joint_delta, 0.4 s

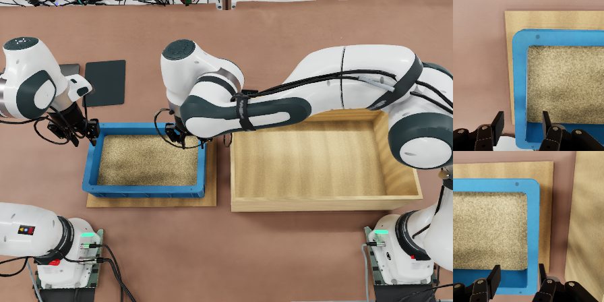R joints 40 37 32 -83 -8 113 70, 255 119 180, -20 2 -98, 1 -100 -2, 52. L joints -7 -26 -6 -160 -7 119 -8, 275 454 165, -26 -1 -97, 0 -100 1, 52. Camera -88 16 1033, 35 0 -94, -1 -100 -1

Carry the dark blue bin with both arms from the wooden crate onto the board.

R487502502528522451486499 L505448500516512431499501
